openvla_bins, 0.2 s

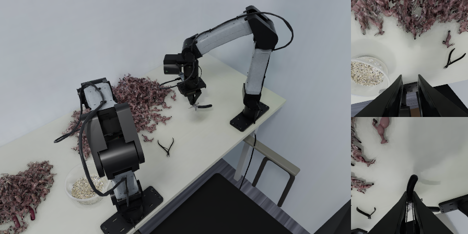R 69 -67 1071, 7 70 71, 93 -29 20, 12. L -195 100 858, 10 70 71, 85 -43 30, 32. Camera 787, 0 -69 -72

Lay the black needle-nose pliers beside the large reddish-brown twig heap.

136 126 140 128 129 128 1 143 116 142 126 130 134 92
